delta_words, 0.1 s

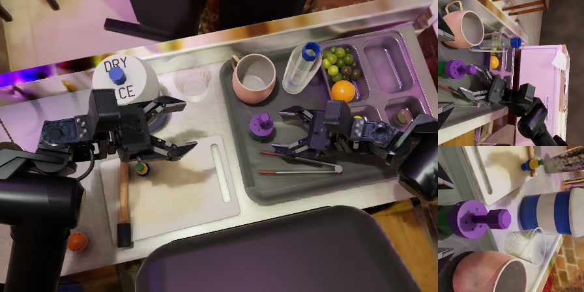R 134 759 205, -84 50 22, 26 0 97, 68. L -57 604 173, 90 35 24, 27 -4 -96, 69. Camera 821, 0 98 22, 100 0 0

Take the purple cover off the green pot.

R left 11 down 9 away 4 tipaway 0 close 7 L open 1
